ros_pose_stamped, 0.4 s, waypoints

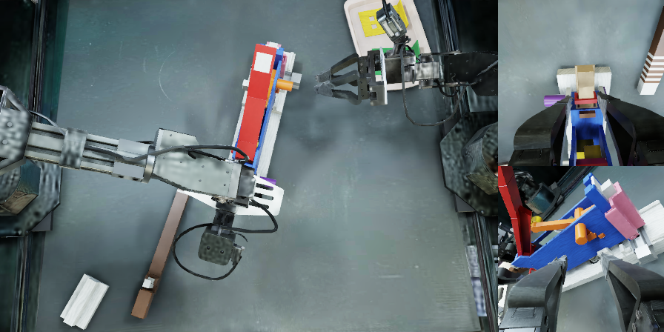R 128 -126 139, 7 97 -24, 73 -21 -65, 31. L -47 24 85, 9 -4 -100, 28 96 -1, 23. Camera -199 8 874, 24 0 -97, -4 -100 -1
right_pose: {position: {x: 0.1278, y: -0.1265, z: 0.1392}, orientation: {x: -0.728, y: -0.297, z: -0.272, w: 0.555}}
right_gripper: {position: 0.0313}
left_pose: {position: {x: -0.0471, y: 0.0242, z: 0.0846}, orientation: {x: 0.140, y: 0.989, z: -0.011, w: 0.045}}
left_gripper: {position: 0.0234}

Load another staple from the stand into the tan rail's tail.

right_pose: {position: {x: 0.1278, y: -0.1263, z: 0.1392}, orientation: {x: -0.728, y: -0.297, z: -0.272, w: 0.555}}
left_pose: {position: {x: -0.0458, y: 0.0244, z: 0.0782}, orientation: {x: 0.139, y: 0.989, z: -0.006, w: 0.045}}
left_gripper: {position: 0.0208}
